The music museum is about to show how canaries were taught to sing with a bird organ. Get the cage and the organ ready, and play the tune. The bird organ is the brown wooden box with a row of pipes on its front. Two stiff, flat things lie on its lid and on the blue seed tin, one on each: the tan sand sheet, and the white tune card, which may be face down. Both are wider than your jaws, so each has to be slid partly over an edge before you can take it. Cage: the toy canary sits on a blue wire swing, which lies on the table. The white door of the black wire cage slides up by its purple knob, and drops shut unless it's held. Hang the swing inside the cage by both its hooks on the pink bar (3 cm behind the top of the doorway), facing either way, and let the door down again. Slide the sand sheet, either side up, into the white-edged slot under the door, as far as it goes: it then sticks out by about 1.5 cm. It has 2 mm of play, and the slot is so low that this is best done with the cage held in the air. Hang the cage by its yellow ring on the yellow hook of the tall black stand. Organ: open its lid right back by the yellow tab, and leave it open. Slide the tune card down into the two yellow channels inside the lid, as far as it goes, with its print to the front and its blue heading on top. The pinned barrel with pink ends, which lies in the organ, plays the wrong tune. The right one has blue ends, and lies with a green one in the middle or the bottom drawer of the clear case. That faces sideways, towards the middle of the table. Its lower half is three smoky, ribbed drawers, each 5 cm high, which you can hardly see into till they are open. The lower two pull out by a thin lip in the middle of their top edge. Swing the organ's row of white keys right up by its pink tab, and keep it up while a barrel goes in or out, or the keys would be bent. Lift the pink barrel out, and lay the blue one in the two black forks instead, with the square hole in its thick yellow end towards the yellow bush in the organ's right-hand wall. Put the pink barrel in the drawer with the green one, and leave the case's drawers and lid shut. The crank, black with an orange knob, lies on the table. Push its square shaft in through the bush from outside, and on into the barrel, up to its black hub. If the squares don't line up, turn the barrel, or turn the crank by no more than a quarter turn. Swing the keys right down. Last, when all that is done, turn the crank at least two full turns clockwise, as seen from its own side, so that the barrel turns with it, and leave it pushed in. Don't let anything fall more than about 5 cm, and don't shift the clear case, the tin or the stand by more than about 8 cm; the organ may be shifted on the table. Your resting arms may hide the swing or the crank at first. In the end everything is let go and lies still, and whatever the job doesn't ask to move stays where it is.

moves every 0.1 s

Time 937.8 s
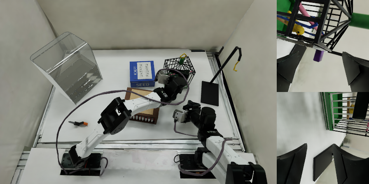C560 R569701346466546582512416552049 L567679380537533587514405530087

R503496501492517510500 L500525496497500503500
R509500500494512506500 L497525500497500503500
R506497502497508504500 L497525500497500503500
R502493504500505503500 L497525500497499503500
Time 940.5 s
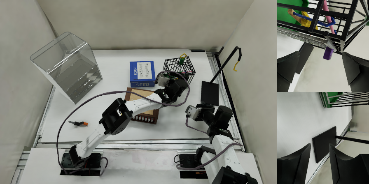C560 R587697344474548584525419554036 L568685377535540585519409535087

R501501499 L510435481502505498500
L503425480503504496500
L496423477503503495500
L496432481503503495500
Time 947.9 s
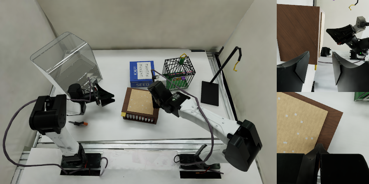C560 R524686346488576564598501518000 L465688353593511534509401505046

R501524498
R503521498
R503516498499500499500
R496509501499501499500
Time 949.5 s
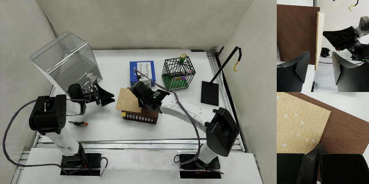C560 R507689349488576563598500519000 L465688353593511534510401506046

R518477496498500497500
R517469498499501498500
R513464500500501500500
R511473502
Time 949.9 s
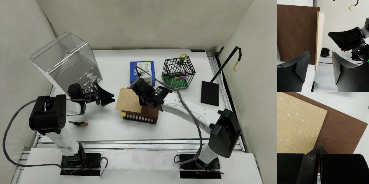C560 R508681348488577563598500519000 L465688353593511534510401506046

R510485501
R510495499
R509498499
R508496500
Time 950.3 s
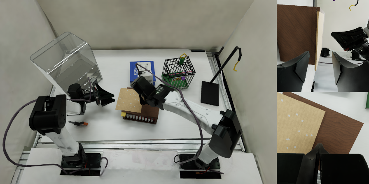C560 R509680348489577562598499518000 L465688353593511534510401506046

R507496501
R506496501
R504496500
R502497499
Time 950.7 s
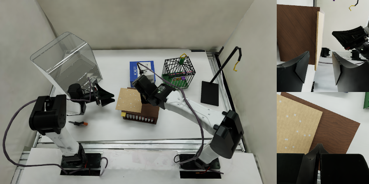C560 R510679348489577563598499518000 L465688353593511534510401506046

hold
R501502499
R500503500
R500503500
R500503500
R500503500
R501503500
R501503500
R500503500
R510498511507500501508 L498501504501501499500
R520493521514500502508 L496503509503501499500
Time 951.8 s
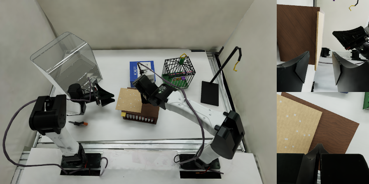C560 R512679349489577563598499518003 L465687353593511534510401505046

R523490526516500503508 L495504511504501499500
R523477533522499506509 L502508508500501499500
R519468539526497508508 L509510502497500499500
R516472535524497507506 L512510499495500499500
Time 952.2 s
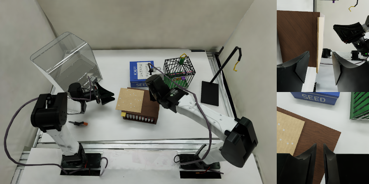C560 R522677356487566574598499518013 L465688355593510535509400503046

R518471535524497506508 L513509500496499499500
R517470534524496506508 L515510499496499499500
R520472532523496506506 L513510500496499499500
R524471533524496506508 L514511499496499499500
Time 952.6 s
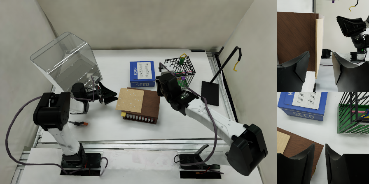C560 R531673364486552584598498518022 L469688356593509534509400503046

R524468533526496507507 L514511498495499499500
R522468532526495507505 L514511498495499499500
R523469532526495506507 L510511497496500500500
R523469533526495506507 L505511496496500500500
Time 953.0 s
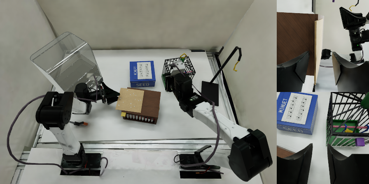C560 R543670372484536592598498517031 L473688355594509533509400504046

R518471529524495505506 L502512497496500500500
R520470527524495505508 L501512497496499500500
R520469527525495505508 L501511497496499500500
R519473525523495504506 L501511497496499500500
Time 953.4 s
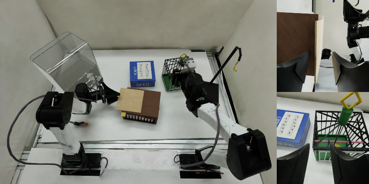C560 R553665379484518597599499517041 L473688356594509534509400504046

R523481525519497503508 L501511497496499500460
R525485524516498503507 L501510496496500500460
R528488523514500503505 L501507497497500500466
R518491516511499502500 L501502498499500500495
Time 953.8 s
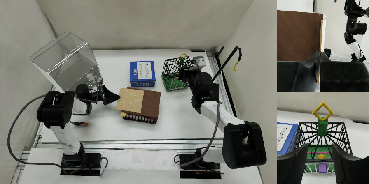C560 R564663386487506599599499513048 L473690355594510534509401505003

R504492508508498501500 L501502498
R494492503506496501500 L501504498
R493493502505497501500 L501504498
R493495501504497501500 L501505498496500500498
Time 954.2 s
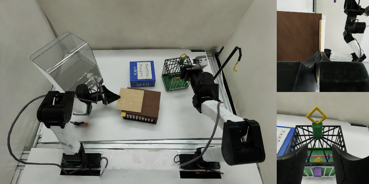C560 R565662387486503599599499514048 L473690355594510534509400505003

R494496501504498501500 L501506498495500500498
R495498501503498501500 L501493500495500500498
R497500501 L501483502495500500498
R498501501 L501478502495500500498
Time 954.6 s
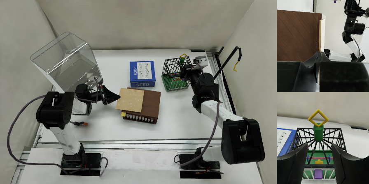C560 R565661388485500599599499515048 L473689355593511534509401508003

L500473501
L499471502501502500498
L499470503504502500498
R499502500 L499469504507502500498
